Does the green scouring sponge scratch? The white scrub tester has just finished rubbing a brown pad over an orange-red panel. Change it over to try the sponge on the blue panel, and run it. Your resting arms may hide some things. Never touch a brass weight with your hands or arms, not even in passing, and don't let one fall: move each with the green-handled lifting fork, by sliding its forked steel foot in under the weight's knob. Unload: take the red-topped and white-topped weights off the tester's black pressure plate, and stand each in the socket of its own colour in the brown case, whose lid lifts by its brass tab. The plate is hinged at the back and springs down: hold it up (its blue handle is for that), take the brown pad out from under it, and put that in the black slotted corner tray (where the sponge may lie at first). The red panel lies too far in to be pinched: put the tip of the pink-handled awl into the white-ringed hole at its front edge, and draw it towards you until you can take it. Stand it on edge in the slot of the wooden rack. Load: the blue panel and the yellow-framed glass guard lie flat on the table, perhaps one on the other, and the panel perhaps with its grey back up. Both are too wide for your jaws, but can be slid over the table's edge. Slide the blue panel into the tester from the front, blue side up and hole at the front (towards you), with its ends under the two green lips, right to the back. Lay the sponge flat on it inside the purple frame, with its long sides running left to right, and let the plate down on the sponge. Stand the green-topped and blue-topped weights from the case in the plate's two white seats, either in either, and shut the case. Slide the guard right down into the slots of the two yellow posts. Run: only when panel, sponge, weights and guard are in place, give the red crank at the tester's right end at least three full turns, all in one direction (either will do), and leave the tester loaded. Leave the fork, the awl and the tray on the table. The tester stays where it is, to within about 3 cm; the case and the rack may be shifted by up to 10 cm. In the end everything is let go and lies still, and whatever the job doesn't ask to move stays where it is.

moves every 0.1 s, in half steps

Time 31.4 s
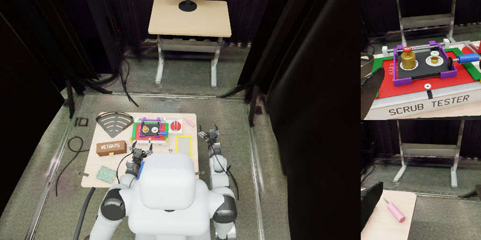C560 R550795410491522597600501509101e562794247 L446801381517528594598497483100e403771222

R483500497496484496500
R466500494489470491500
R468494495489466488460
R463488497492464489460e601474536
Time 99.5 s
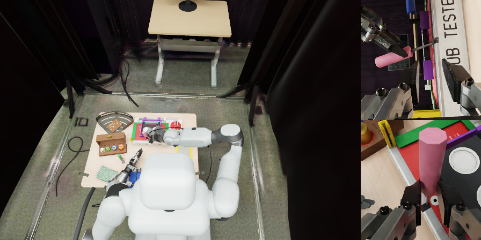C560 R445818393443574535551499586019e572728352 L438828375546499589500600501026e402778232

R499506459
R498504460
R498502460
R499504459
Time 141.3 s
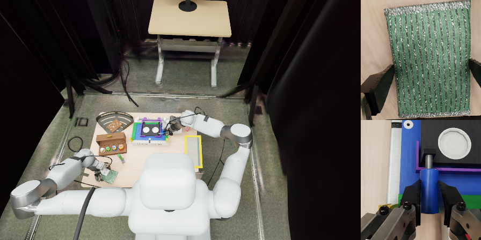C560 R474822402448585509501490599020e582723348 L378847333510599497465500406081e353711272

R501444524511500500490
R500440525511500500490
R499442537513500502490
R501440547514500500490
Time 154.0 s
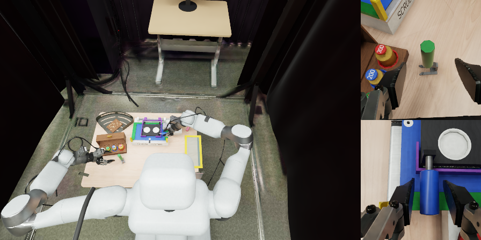C560 R474822402448585509502491600035e583725348 L396814356560574530545501410056e355709257

R494496500
R496496501
R497498500
R504486499
R511476497
R517474500
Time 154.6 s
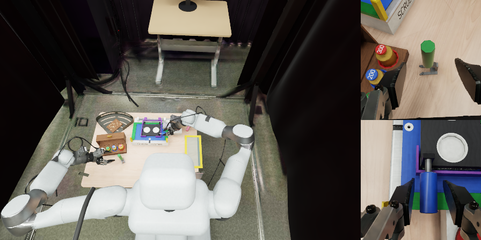C560 R475819402447585509502490599035e585724347 L396814356560574530545501410056e355709257

R516480499
R513484496
R511486497e506476500
R511486497e504474501
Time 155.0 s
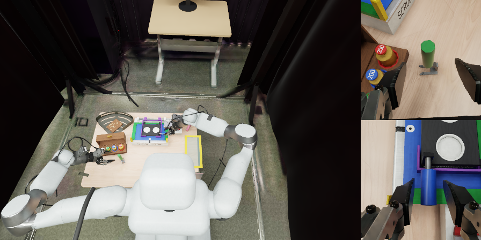C560 R477816402447584509502491600035e586721347 L396814356560574530545501410056e355709257

R514488500
R513490499
R510496499
R506500497
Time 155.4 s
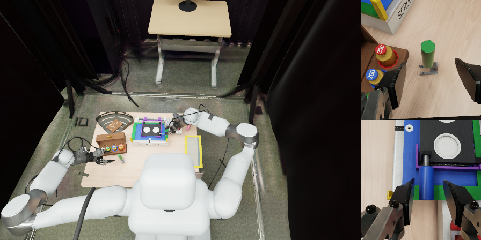C560 R478814402447584510502490599035e587718346 L396814356560574530545501410056e355709257

R503502497
R504502499
hold
hold
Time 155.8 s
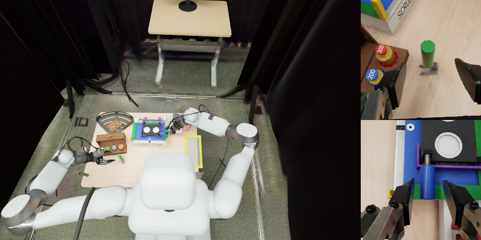C560 R478814402447585509502490600035e588718346 L396814356560574530545501410056e354709258

hold
hold
L517522509
L535544519
L535542508
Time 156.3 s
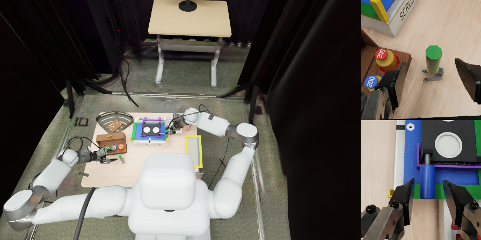C560 R478814402447585509502490600035e588718346 L399818359560574531545502411056e354710263

L530540499
Re496486504 L530542502
Re494484506 L525532500
L511516500
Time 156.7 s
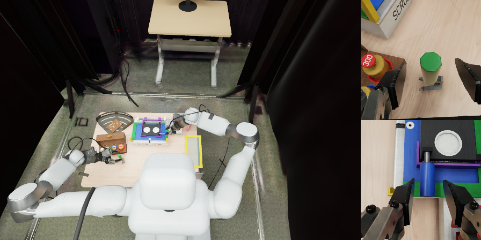C560 R479814402448585509502491600035e587717347 L404824360560574531545501410056e353710269

R496498499 L501506501499502501460
L500504500499502501460
L500502497500502500462
L500502497500500500481
